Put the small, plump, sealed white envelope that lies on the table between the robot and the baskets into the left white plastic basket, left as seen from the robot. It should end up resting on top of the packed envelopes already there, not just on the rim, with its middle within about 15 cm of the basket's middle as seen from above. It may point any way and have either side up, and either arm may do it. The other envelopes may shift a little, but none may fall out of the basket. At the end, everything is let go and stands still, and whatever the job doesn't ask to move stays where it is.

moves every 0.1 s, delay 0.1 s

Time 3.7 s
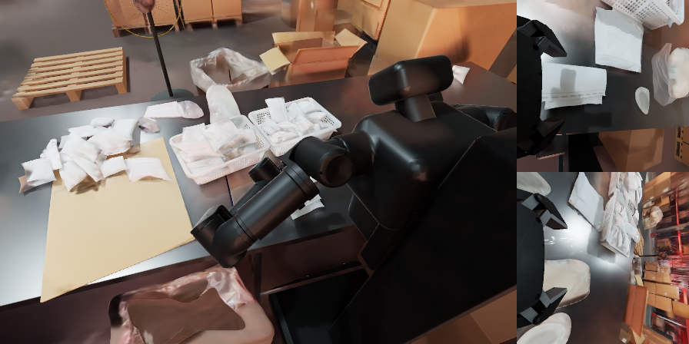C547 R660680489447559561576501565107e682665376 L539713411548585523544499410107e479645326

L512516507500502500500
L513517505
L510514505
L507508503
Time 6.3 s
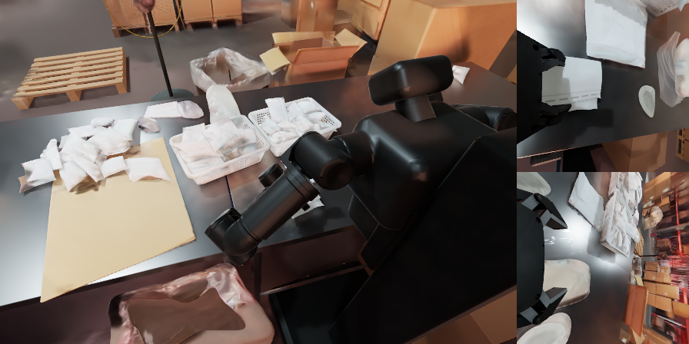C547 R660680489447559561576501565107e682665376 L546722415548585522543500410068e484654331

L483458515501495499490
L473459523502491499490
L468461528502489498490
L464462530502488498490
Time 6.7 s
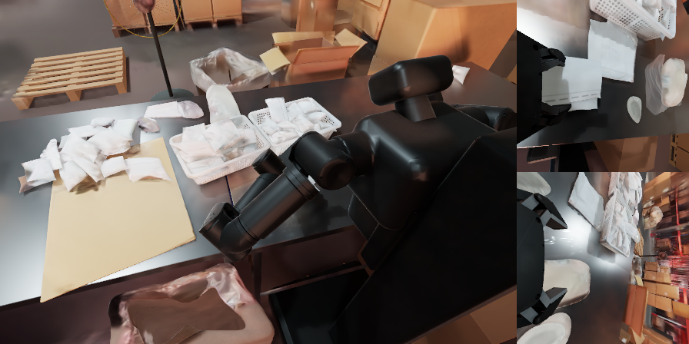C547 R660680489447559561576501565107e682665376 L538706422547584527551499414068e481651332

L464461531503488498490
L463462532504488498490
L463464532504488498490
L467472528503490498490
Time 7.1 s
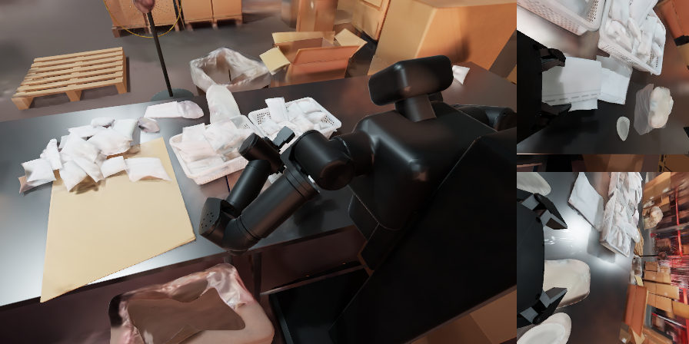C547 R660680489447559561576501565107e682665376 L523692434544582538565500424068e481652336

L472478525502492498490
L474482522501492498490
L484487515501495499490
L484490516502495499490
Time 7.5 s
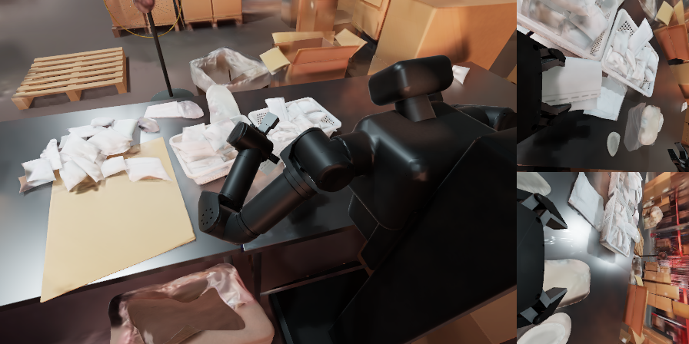C547 R660680489447559561576501565107e682665376 L511684443540580544574500433068e480653342

L479490519502494498490
L473489522502493498490
L482492515501496499490
L482494516501496499490
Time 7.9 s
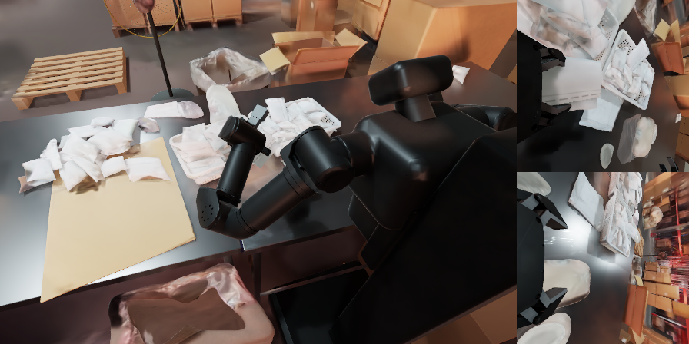C547 R660680489447559561576501565107e682665376 L502680450537578550579500439068e479653346

L478495520501494499490
L473494523502493499490
L482496516502496499490
L482497516502496499490
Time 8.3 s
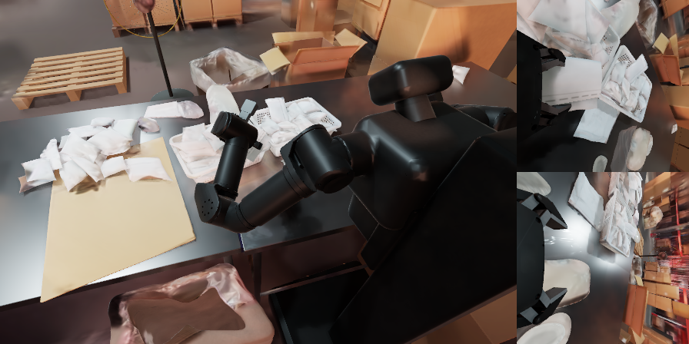C547 R660680489447559561576501565107e682665376 L493679457534577553584500446068e478652352

L477498520502494499490
L472497524502493500490
L482497516501496500490
L482497516502495499490
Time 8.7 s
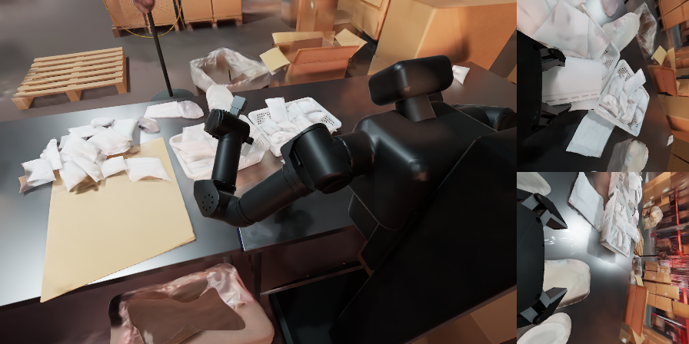C547 R660680489447559561576501565107e682665376 L482678465530576558589500453068e478652357

L477498521502494499490
L472499524502493499490
L482497517502495499490
L483501515501495499490
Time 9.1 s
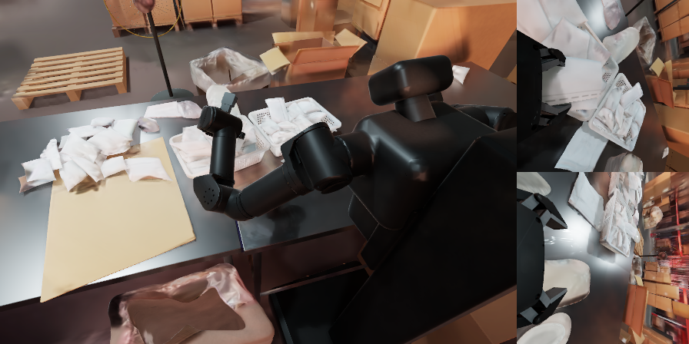C547 R660680489447559561576501565107e682665376 L474678472526574561592500461068e478651362

L481503517501495500490
L481503517501496500490
L486502514502497500490
L492501508
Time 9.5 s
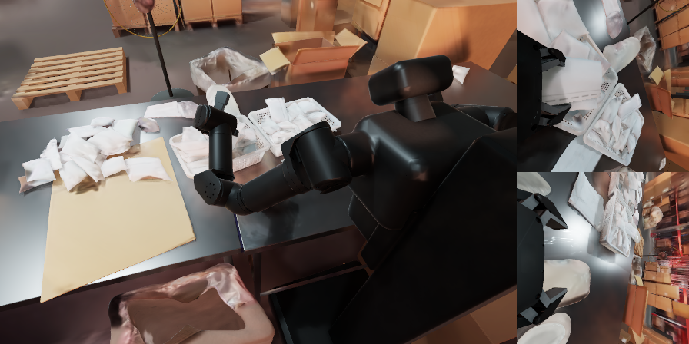C547 R660680489447559561576501565107e682665376 L466680478522574564594500467068e479651367

L494502507501499499490
L493502508
L494503507500499500490
L496502506
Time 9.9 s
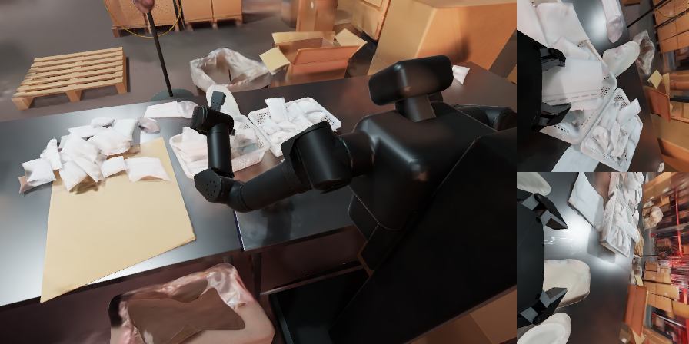C547 R660680489447559561576501565107e682665376 L462681480521573565595500469068e479651370

L497501505501499500490
L497501504
L497501504
L496501505500499500490
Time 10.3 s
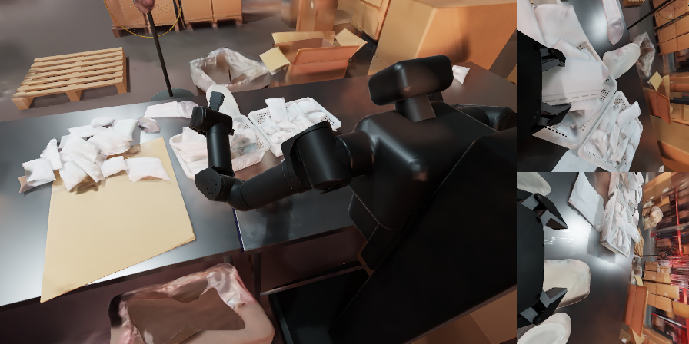C547 R660680489447559561576501565107e682665376 L460682482520573566596500471068e480651371

L498501505
L500500503
hold
L501498501
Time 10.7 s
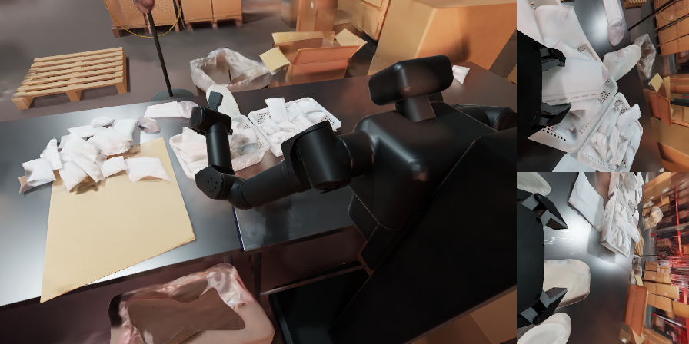C547 R660680489447559561576501565107e682665376 L459683483520573566596500472068e480650372

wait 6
L500503500
L500505500
L500508499
L499507499
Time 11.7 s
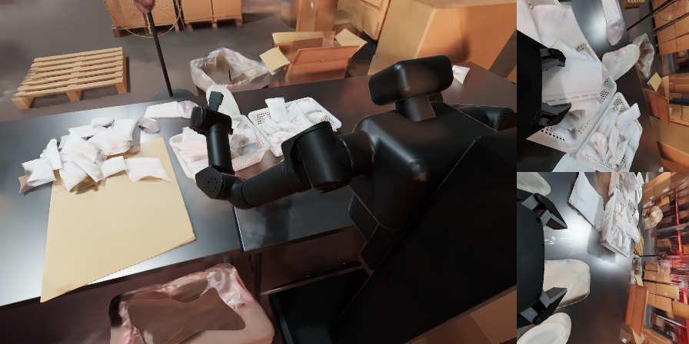C547 R660680489447559561576501565107e682665376 L460683484520572566596500471068e480650372

L499507499
L499507499
L500509499
L499508498
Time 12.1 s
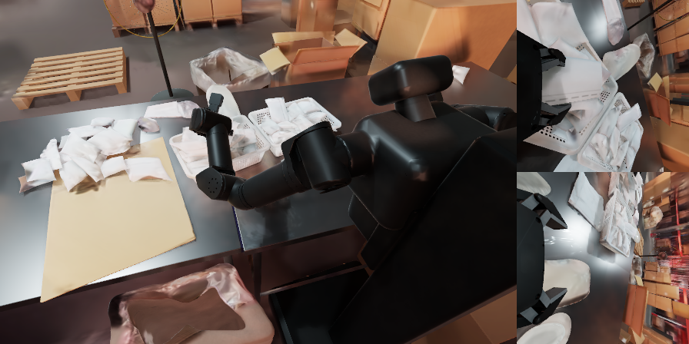C547 R660680489447559561576501565107e682665376 L460685484520572566596500471068e481651372

L499508498
L499508498
L499509499
L499507499
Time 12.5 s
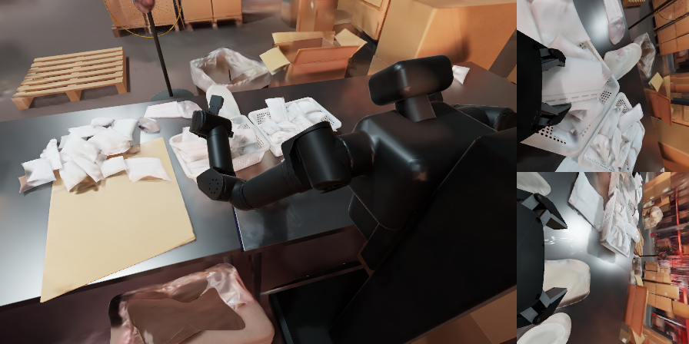C547 R660680489447559561576501565107e682665376 L460687484520572566596500471068e481652372

L500507498
L500508498
L499509498
L500500500500500500490
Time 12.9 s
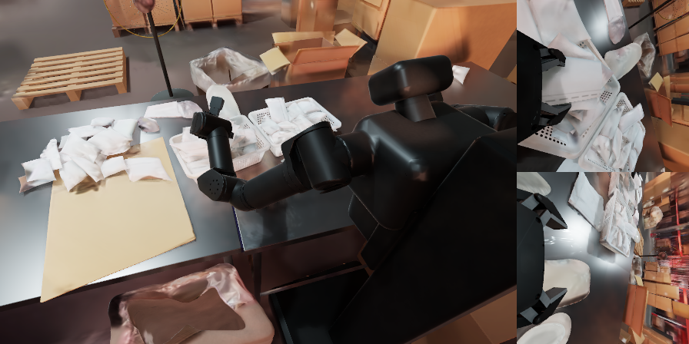C547 R660680489447559561576501565107e682665376 L460688484520572567596501471068e482652372

L500500500
hold
hold
L499501499500500500521
L499501499500500500521
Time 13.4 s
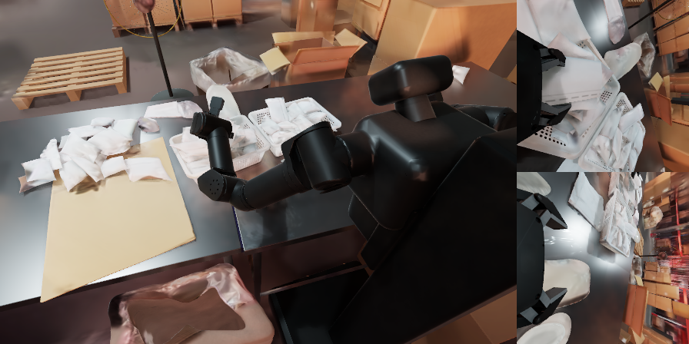C547 R660680489447559561576501565107e682665376 L460688484520572567596501471069e482652372

L500500499500500500536
L499498499500500500524
L499489496500500500514
L498480493
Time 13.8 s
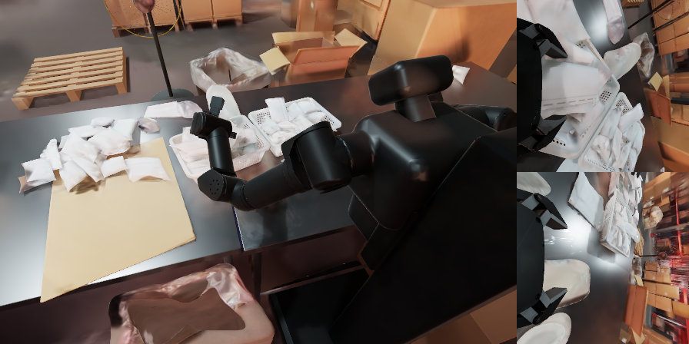C547 R660680489447559561576501565107e682665376 L460687484520572567596501470105e481652372

L497471489
L496466486
L495462482
L496462479
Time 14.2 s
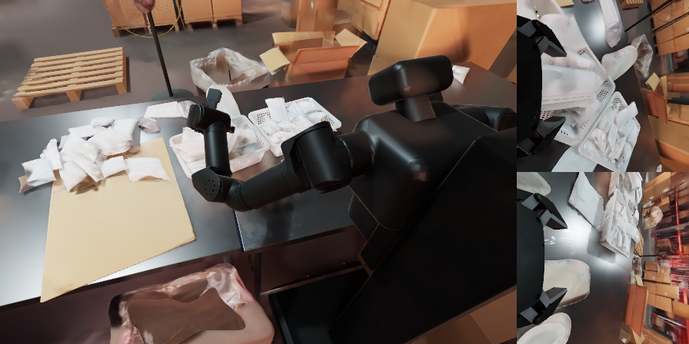C547 R660680489447559561576501565107e682665376 L459674478520572567596501471107e477648368

L497467481
L497472483
L499485490
L499496496
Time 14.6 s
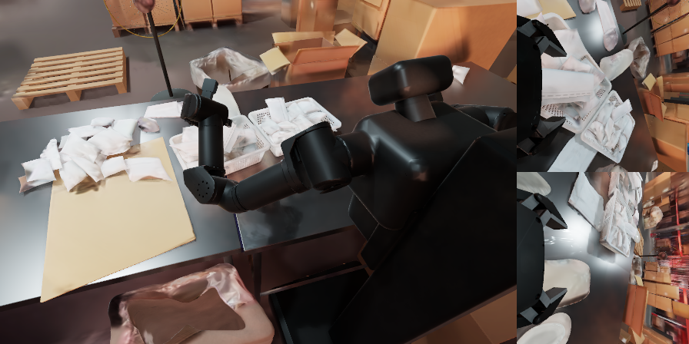C547 R660680489447559561576501565107e682665376 L457662472519571567596502471107e474645365

L501502498
L501501499
hold
hold
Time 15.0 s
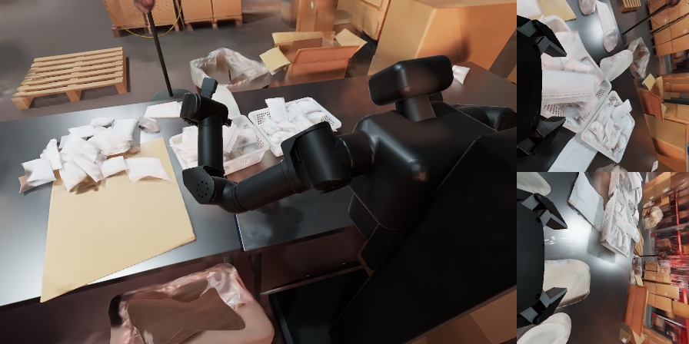C547 R660680489447559561576501565107e682665376 L457663472520572567596501471107e474645364

hold
hold
hold
hold
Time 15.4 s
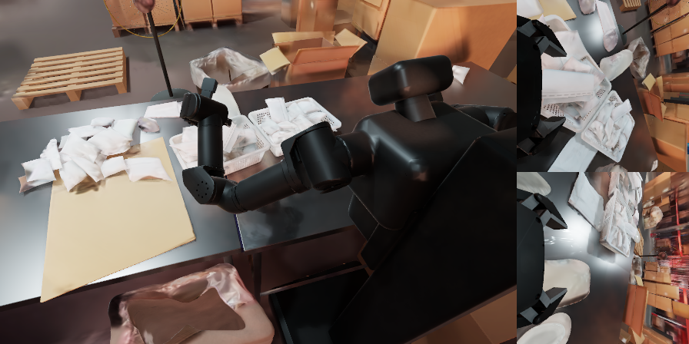C547 R660680489447559561576501565107e682665376 L458663472520572567596501471107e474645364

hold
hold
hold
hold
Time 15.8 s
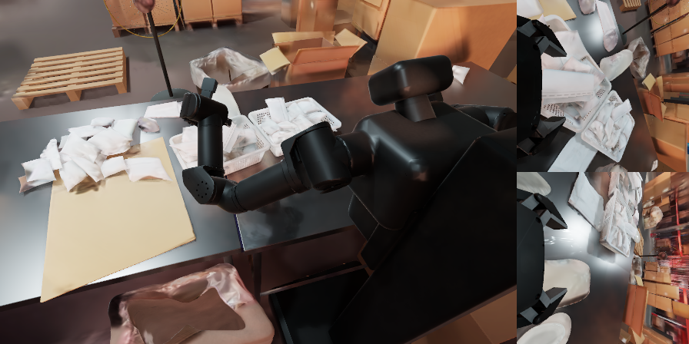C547 R660680489447559561576501565107e682665376 L458663472520572567596501470107e474644364

hold
hold
hold
hold
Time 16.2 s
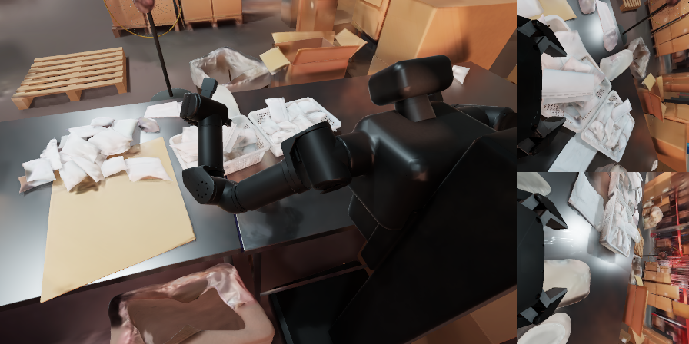C547 R660680489447559561576501565107e682665376 L458663472520572567596501470107e474644364

done
